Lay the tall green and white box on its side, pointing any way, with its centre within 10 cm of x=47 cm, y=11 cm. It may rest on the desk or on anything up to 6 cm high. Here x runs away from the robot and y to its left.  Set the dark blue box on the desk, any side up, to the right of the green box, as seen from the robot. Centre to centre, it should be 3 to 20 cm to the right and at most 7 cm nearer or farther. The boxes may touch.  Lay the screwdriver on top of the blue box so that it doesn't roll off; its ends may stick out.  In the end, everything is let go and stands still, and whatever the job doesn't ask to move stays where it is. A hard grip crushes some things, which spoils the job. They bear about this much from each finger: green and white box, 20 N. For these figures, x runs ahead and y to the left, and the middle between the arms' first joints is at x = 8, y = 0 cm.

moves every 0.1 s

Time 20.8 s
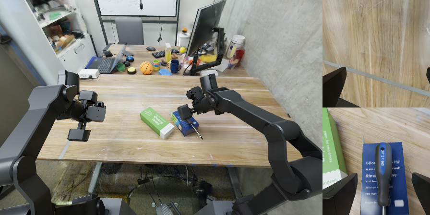C546 R534623366471579554589501546058 L426614342490590542497542409086

R501495499
hold
hold
hold
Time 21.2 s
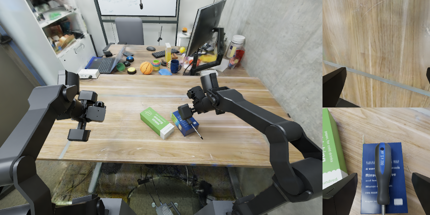C546 R534622365471579554589501546058 L426614342490590542497542409086

hold
hold
hold
hold
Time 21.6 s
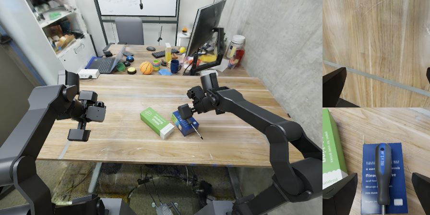C546 R534622365471579554589501546058 L426614342490590542497542409086

hold
hold
hold
hold
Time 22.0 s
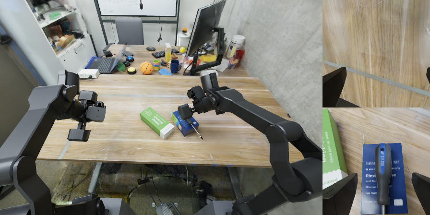C546 R534622365471579554589501546058 L426614342490590542497542409086

done
